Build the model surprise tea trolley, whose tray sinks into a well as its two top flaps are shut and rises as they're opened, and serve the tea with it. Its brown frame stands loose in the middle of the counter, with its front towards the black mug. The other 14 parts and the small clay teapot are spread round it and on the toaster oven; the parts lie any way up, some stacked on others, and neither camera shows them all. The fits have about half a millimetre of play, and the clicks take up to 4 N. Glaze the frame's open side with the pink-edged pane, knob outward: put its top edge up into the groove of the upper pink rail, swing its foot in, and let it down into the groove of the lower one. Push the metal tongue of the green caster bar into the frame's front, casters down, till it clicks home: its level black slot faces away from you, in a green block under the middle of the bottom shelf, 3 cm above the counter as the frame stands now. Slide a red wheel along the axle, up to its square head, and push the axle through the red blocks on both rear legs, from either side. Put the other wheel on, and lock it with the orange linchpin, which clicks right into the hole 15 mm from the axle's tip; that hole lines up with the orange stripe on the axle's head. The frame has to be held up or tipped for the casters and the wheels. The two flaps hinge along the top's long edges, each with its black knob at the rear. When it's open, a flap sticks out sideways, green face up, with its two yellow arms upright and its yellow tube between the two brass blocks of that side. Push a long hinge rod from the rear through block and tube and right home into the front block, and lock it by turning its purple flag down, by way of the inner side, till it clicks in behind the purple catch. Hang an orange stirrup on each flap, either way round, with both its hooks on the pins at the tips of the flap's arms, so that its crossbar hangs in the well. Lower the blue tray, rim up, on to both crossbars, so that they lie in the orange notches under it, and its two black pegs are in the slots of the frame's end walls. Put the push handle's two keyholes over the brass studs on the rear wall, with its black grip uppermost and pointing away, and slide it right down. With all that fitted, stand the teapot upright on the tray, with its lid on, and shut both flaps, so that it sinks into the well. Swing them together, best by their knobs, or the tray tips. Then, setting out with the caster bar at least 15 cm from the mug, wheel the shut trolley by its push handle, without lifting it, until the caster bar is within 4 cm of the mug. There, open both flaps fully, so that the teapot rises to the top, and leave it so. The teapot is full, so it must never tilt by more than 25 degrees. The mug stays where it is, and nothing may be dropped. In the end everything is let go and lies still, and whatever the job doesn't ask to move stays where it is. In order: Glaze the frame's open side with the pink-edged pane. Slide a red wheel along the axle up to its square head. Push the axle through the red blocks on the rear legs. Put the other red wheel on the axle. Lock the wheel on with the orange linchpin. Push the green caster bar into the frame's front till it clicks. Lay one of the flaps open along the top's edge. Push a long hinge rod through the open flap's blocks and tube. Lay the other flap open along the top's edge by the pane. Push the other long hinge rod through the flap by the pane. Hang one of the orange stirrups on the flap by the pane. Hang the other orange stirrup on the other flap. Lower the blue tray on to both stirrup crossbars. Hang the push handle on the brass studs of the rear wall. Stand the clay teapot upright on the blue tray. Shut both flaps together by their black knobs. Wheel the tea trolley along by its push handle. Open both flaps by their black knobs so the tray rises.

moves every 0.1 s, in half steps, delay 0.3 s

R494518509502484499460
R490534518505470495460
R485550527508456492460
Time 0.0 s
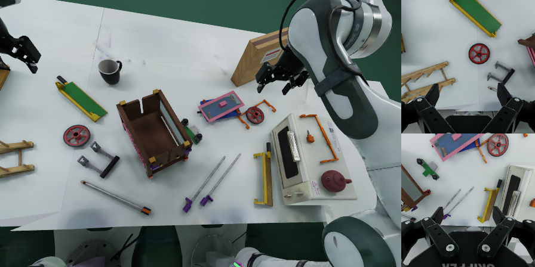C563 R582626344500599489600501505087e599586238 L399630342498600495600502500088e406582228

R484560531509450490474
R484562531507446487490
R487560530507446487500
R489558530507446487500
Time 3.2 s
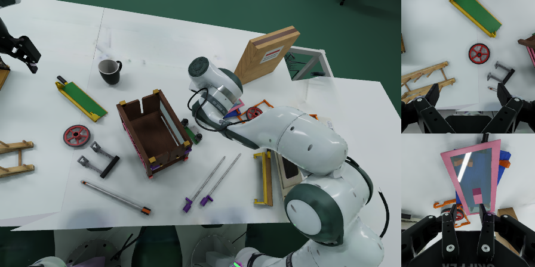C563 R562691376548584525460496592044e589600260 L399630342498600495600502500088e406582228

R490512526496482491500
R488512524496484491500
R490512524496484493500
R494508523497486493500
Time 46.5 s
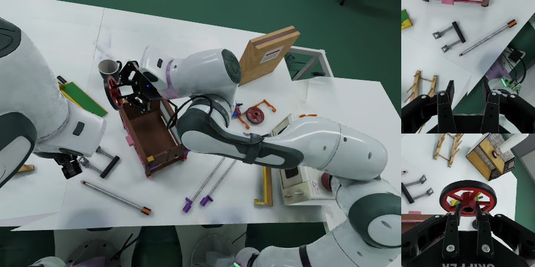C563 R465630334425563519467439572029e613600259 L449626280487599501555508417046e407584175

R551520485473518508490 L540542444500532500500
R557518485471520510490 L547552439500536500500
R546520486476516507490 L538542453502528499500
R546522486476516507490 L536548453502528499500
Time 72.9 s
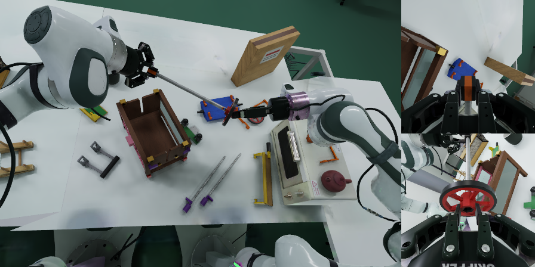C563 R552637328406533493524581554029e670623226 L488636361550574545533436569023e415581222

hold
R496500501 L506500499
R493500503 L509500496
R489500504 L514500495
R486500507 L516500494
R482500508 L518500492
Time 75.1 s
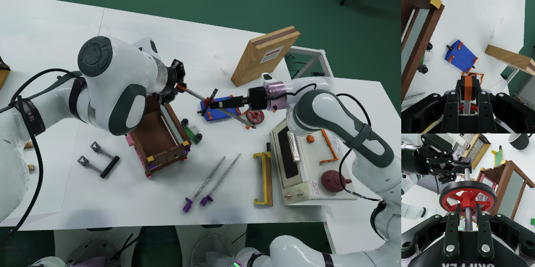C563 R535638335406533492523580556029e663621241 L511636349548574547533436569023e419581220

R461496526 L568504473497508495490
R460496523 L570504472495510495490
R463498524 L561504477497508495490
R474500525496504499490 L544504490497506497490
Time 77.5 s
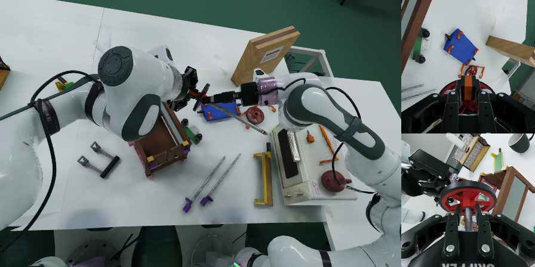C563 R528637339406533493524580554029e659619246 L521636345550574545534436569023e420582223

hold
hold
hold
R500500500500498500524
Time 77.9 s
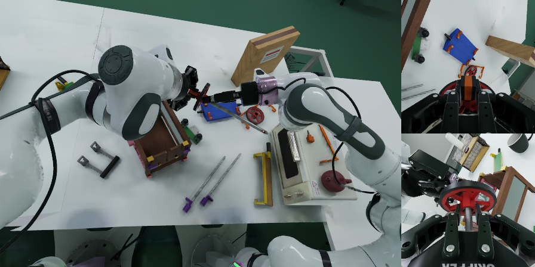C563 R528637339406533493524581554029e659619246 L522637346550574545533436569023e420582223

R500500500500498500524
R500500500500498500524
R501502496500498500517 L496500499
R502504490 L493498503
R502504490 L491498504
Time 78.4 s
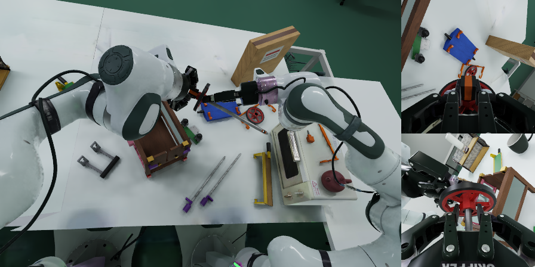C563 R528637340406532494524581554049e658619246 L522637345551574544534436569023e420582223

R502504490 L491498504
R502504490 L491498504
R502504490 L491498504
R502504490 L491498504
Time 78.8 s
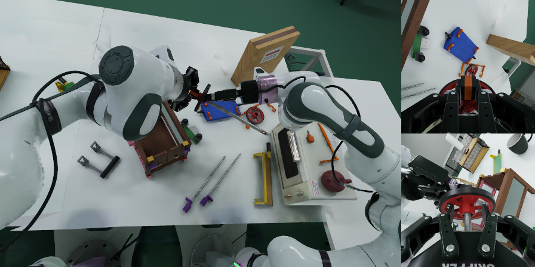C563 R528637341406532494524581554052e658619247 L522637345551574544534436569023e420582223

R502504492 L493498504
R503502495 L496498501
R530490503
R557476510
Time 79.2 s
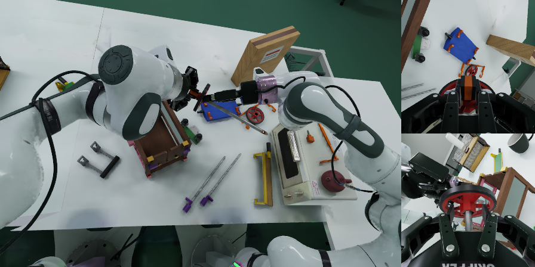C563 R528637340406533493524581554052e658619246 L522637346551574544534436569023e420582223

R576464516
R577448533
R565438546
R552432558
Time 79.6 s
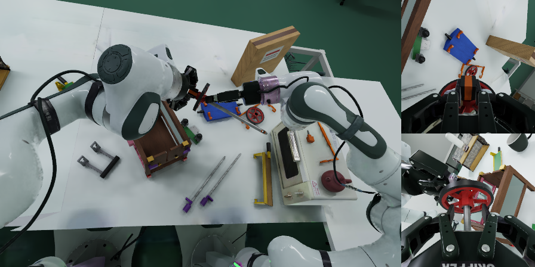C563 R533636340406533492524581553052e659619245 L521636346550574544534436569023e420582223

R529428544510496494500
R508424529520492486500
R496446518518492486500
R493466513513496487500
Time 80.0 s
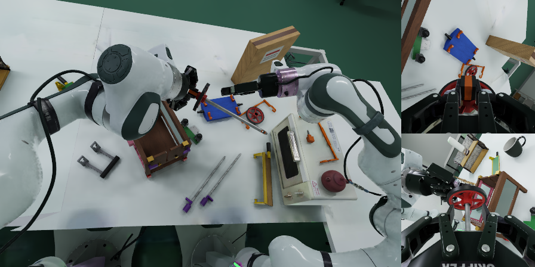C563 R543629345406532493523581554052e660618244 L521636346550574544534436569023e420582223

R497486514506500491500 L479488485492496498490
R503498513503500495500 L458474468485494494490
R505500512 L441460455481492491490
R505500512 L427458444481492491490
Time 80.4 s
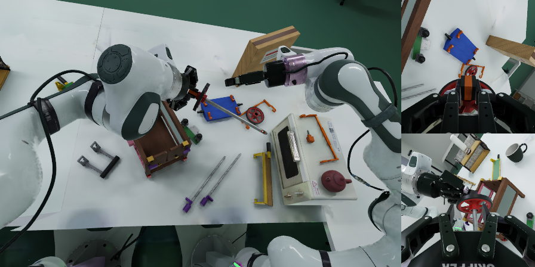C563 R542621346407537492525576560052e656616245 L521636345550574544534436569023e419581221

R504500511 L419466435481490493490
R500500508 L416478431481490493490
R499500506 L414488430479490493490
L414494430479490493490
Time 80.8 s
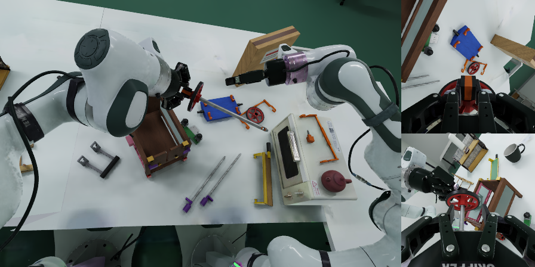C563 R543621347408539492526574561052e656615246 L513630339553576537528443577023e418580214

L413496432479490493490
L413498434479490493490
L415500435479490493490
L415502435479490495490
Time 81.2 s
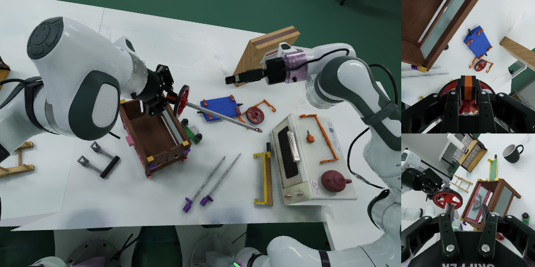C563 R543621348408539492526574561052e655615246 L503628331554578531523451584023e417579203

L417506435479490495490
L417506435479488495490
L418508437477488493490
R487492485508496494500 L419510435477486493490
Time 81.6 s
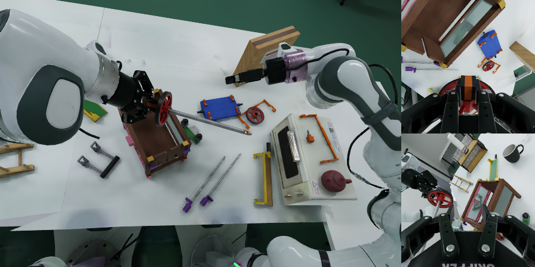C563 R543621348408538492526575561052e655615247 L489626320555580523518462591023e414580192

R478484472517492490500 L420512438475484494490
R468476462522488485500 L422514438475484494490
R463480456527486482500 L424516439475484494490
R462488454529486480500 L424518439475484494490
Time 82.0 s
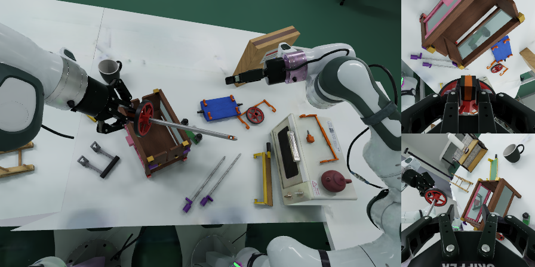C563 R542621347409540491526573563052e655615247 L477627311556581516514472595023e413581184

R461496456530486478500 L424520441474484496490
R461504456532484479500 L424524441476484496490
R462510454532482477500 L423528443476484498490
R464514454532482477500 L421530442475484500490
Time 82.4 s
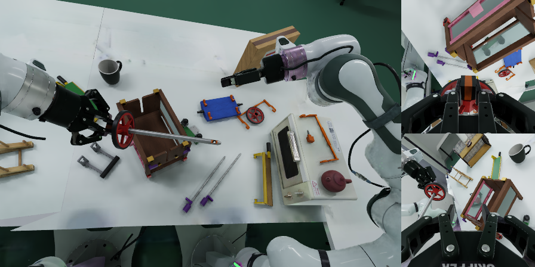C563 R536616340412547489525564572052e653613246 L466629301558581508509484598023e412583177

R463520456530482476500 L419536442475484502490
R463524456530482478500 L419540444474484504490
R463528456530480478500 L418542446474484504490
R465532459530478478500 L420546446474484506490
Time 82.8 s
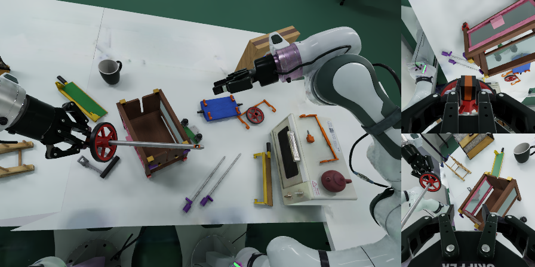C563 R530616334418556488524552582052e650609245 L455631292560580501504496600023e411585172

R467536459530478478500 L420550446474484506490
R468538462527478480500 L422550447474484506490
R469544464527476480500 L424556449474484506490
R471548464527476480500 L426560449473484508490
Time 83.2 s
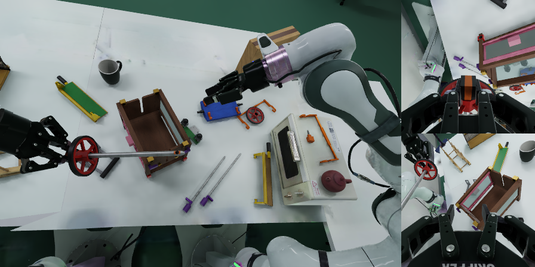C563 R525619328424564488521542588052e648606244 L446636284560580494500507600023e411587169

R473550467527474480500 L428562450473484508490
R476552470525474479500 L431566453471486508490
R478554472525474481500 L433570453471486508490
R479556475525472481500 L434574456473486508490
